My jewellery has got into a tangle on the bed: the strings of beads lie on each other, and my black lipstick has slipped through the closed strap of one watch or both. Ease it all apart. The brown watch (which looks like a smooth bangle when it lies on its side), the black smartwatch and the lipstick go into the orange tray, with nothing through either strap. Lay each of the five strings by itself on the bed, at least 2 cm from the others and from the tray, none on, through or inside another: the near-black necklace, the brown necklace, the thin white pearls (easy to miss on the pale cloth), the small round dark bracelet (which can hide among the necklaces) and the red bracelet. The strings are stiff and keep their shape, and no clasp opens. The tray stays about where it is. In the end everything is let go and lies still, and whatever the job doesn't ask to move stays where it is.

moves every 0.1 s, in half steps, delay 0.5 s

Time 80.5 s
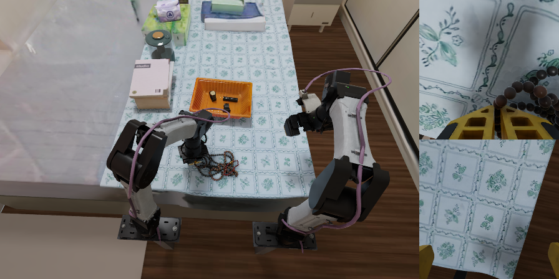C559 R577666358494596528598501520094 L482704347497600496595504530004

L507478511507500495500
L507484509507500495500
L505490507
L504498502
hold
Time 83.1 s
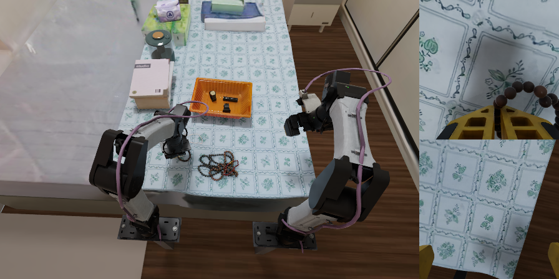C559 R577666358494596528598501520094 L464704354496600509595501532004

L485532493497502506500
L485536493495502508500
L485538491495502508500
L485534491493502507500
L485528489495502508500
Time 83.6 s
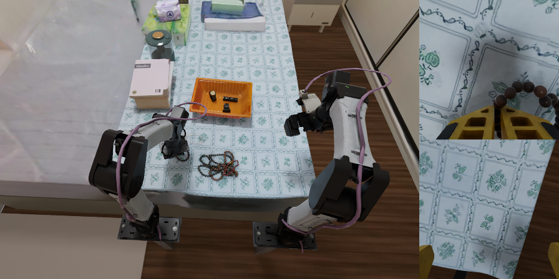C559 R577666358494596528598501520094 L464706355496599512595500530004

L485524489495502508500
L485522489493502507500
L485522487493502507500
L485522487493502507500
L485518489495500506500
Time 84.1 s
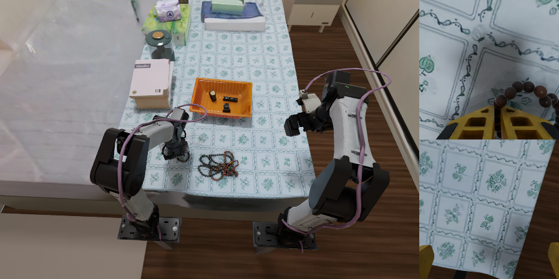C559 R577666358494596528598501520094 L464709355496599513595500530004

L489512493
L494504499
hold
hold
hold
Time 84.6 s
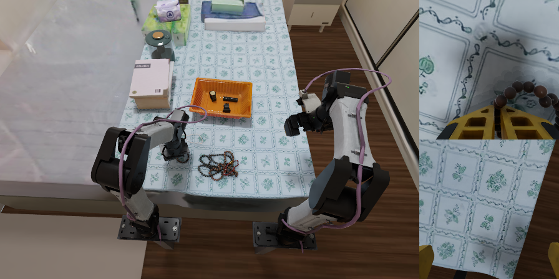C559 R577666358494596528598501520094 L463711354494599511595502530004

hold
L500500498498500500519
L500500498498500500519
L500500498498500500513
hold
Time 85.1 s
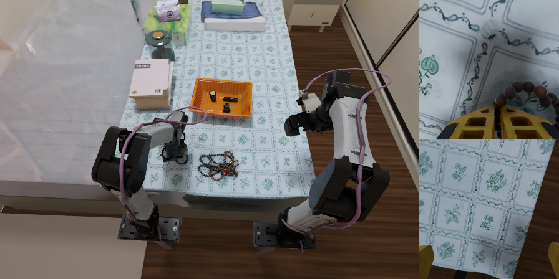C559 R577666358494596528598501520094 L462711354493599511595503530004

hold
hold
L502482500
L502466500
L506436503
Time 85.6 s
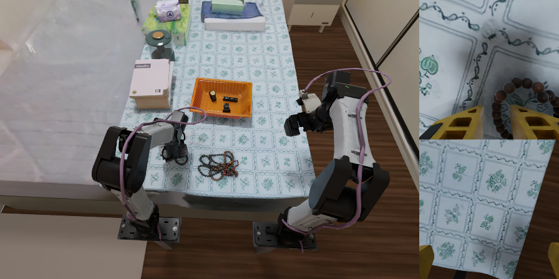C559 R577666358494596528598501520094 L462711354493599511595503530021

L509408507
L528410505504514496500
L547426496502528498500
L566456484496542500500
L580472479494550499500
L586478484494552499500
L587484488492552499500
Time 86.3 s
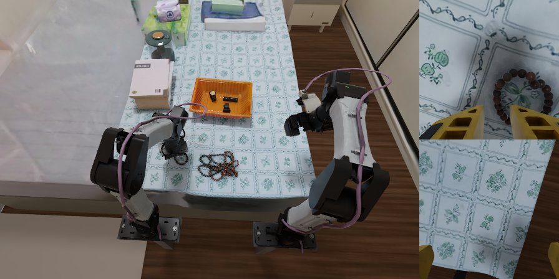C559 R577666358494596528598501520094 L462702355493599510595504529021

L589488488492554497500
L589488488492554497500
L590486486492554497500
L592484486492554497500
L590486484492554497500
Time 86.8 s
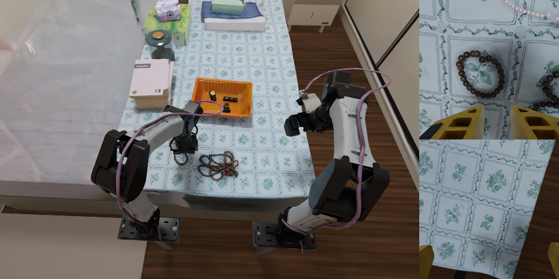C559 R577666358494596528598501520094 L476697353495599509600505500021

L590486484490556497500
L588486482490556499500
L590488482490556499500
L588488480490556499500
L586488478490556499500
